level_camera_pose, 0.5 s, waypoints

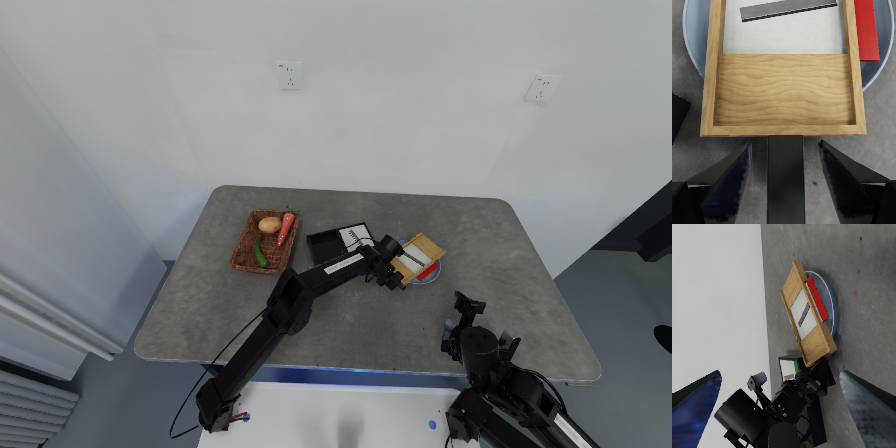R 312 639 302, 9 40 91, -6 92 -39, 87. L 206 805 500, 42 85 32, 62 -1 -79, 50. Camera 851, 2 74 67, 100 -3 0
R578660325509540591494592461087 L551701375542585532562499421050

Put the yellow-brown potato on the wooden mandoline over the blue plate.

R578660325509540591494592461088 L544684375542584533561501421080
